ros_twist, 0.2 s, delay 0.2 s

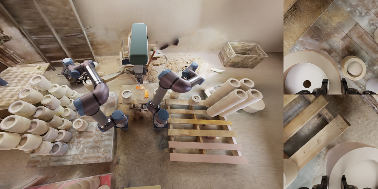R 465 -571 333, -1 0 -100, 71 71 0, 24. L 347 633 482, -1 0 -100, -71 71 0, 25. Camera -356 -5 1403, 52 -1 -86, 0 -100 0

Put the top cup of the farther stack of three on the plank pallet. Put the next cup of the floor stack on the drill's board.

right_twist: {linear: {x: 0.000, y: 0.000, z: 0.000}, angular: {x: 0.00, y: 0.00, z: 0.00}}
right_gripper: {position: 0.000}
left_twist: {linear: {x: 0.001, y: -0.001, z: 0.002}, angular: {x: 0.00, y: 0.00, z: 0.00}}
left_gripper: {position: 0.000}
